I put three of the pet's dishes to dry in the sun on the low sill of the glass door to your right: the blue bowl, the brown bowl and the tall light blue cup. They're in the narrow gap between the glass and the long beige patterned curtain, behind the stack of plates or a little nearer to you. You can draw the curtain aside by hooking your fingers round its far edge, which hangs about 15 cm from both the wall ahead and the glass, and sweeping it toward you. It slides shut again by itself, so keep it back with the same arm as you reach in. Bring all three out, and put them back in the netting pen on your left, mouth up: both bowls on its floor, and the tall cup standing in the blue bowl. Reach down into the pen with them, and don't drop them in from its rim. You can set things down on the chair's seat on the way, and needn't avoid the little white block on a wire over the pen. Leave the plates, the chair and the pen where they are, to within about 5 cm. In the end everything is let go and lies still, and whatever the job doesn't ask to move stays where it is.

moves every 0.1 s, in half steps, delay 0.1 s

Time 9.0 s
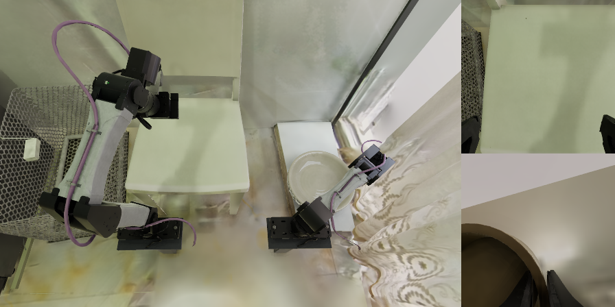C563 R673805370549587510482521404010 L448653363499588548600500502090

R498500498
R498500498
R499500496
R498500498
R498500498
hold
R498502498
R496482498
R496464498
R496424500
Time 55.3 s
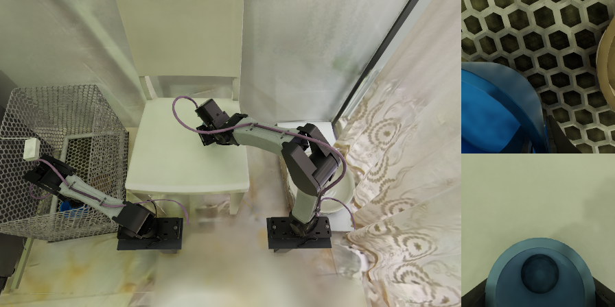C563 R482700376471580552587499549054 L331801340476597510581514556008

R498492498 L496502500
R500492498
R500492498
R502494498
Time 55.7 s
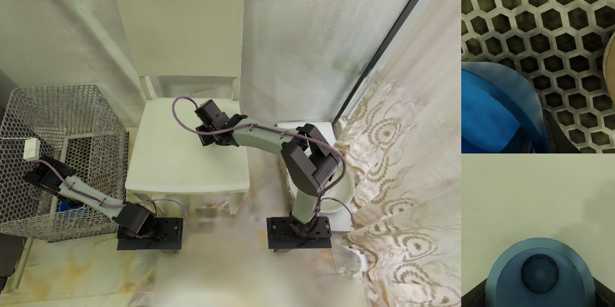C563 R481700376471580553588500548054 L331801339476596510580514558008

R502492498
R500492500
R500494500
hold
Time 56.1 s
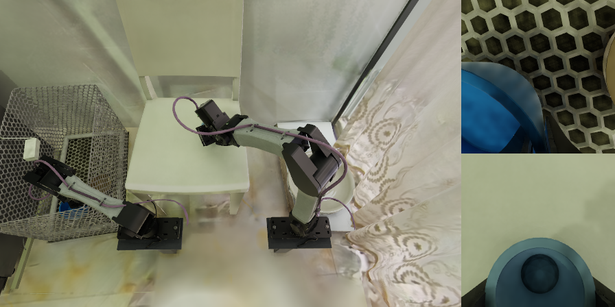C563 R482699376471580553588500548054 L331801339476596510580514558008

hold
hold
hold
hold
R500500500500498500531 L500500500500500500520
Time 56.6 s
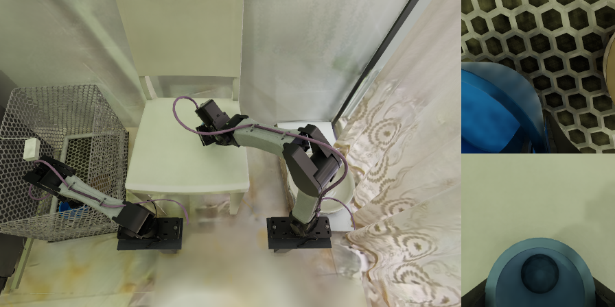C563 R482699376470579553588500548054 L331801339476596510580514558008

R500500500500498500531 L500500500500500500520
R500500500500498500527 L500500500500500500516
hold
L504502499
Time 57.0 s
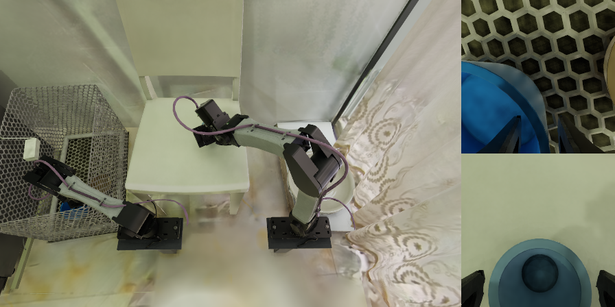C563 R482699376470579553588500548083 L330801339475596511580514558027

hold
L504502499
R500484500 L504482499
R502468498 L504464499
R506432497 L502426500
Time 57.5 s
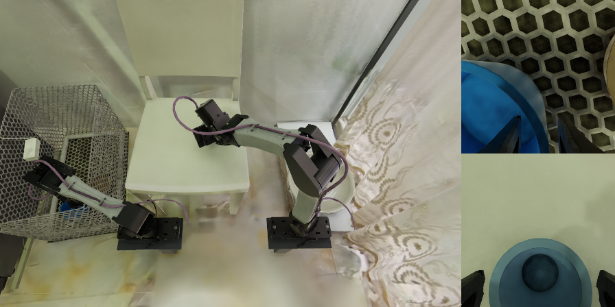C563 R482698375471580552587500549083 L332802338477597510581513558027

R508398499500502500500 L489382507
R547386508498506500500 L470330514503500508500
R589398511492512497500 L464302518505500511500
R639442517487518492500 L472298513503500506500
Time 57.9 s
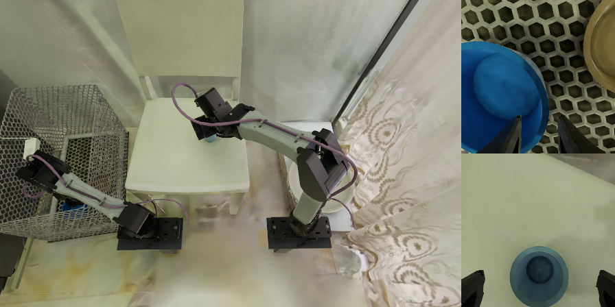C563 R486681377469578555588502547083 L332784338476597510581514558027

R659472519481522490500 L487306506
R657492519479520489500 L504318499
R653498517479518489500 L517324494497500494500
R635498513481514492500 L521324491495500491500
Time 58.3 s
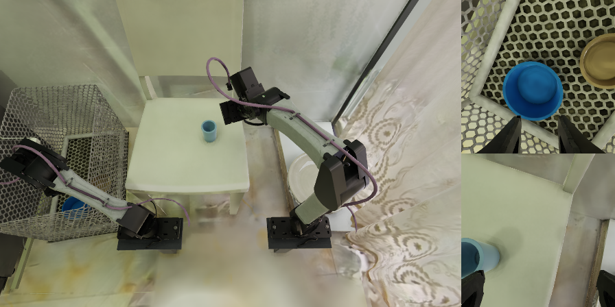C563 R513676383481582554595501532083 L328755340472595512580516558027

R622490511485510494500 L521322491495500491500
R596484510488506497500 L519318490497500494500
R579482510490504499500 L515312492
R556484507492502499500 L517310492
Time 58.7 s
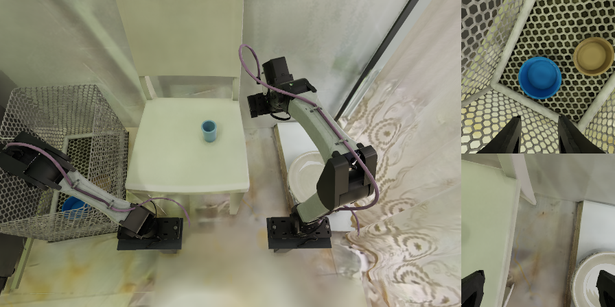C563 R533675386488586550597500524083 L328729340473596512580515558027

R540490505494500499500 L519310490497500494500
R518496500 L537314494497502492500
R506500499 L555320497497504492500
L601348510497508490500
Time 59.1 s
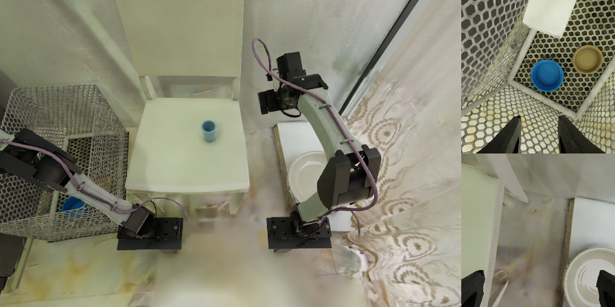C563 R538674387489587549597499523083 L326702341472595512580516558027

L638372527497514490500
L668406545499518488500
R500498504 L679430548499520488500
L676450544499518490500
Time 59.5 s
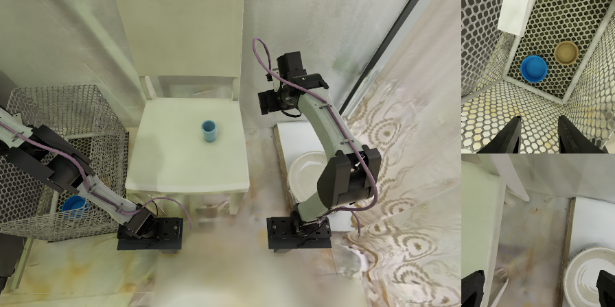C563 R538673386488587549597500524083 L347686350476596515586514549027

R500504502 L668454543501516492500
R502508502 L664452544503514494500
R502508502 L660448544505514495500
R500504502 L659450538505512495500
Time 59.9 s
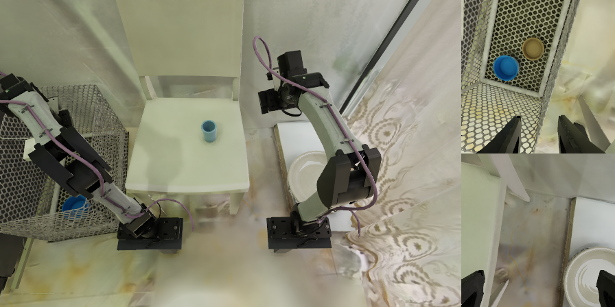C563 R538673387488587548597500523083 L373680361482597519592510537027

L657454533503512494500
L661462522501510494500
L662468512500510496500
L662476496500508498500
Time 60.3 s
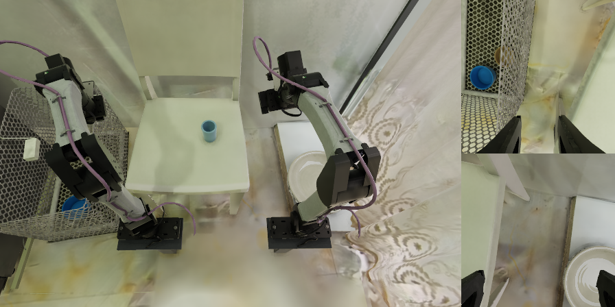C563 R538673387489587548597500523083 L400675371488597523597506525027

L659482483502508498500
L654486475502506498500
L650490474504504499500
L648490476504504500500
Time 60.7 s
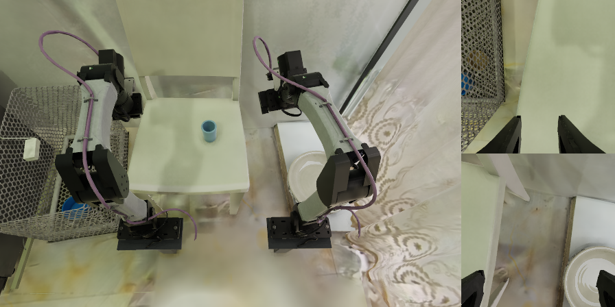C563 R538673387489587548597500523083 L429674371494597525599503513027

L646492478504504500500
L643492481506504501500
L639492485506502501500
L628494493506502501500
